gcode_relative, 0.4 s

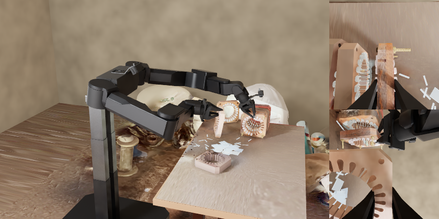R 617 86 167, 90 40 -15, 17 -1 98, 23. L 769 222 120, 55 0 -83, 0 -100 0, 22. Base. Camera 932 -1656 818, -31 89 -34, 94 33 0

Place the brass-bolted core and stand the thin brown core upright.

T1 G91 G1 X-10.7 Y36.8 Z-10.6 A-0.8 B-7.2 C1.8 S0.0
T2 G91 G1 X0.7 Y-1.8 Z6.9 A-0.3 B-0.3 C0.0 S0.0
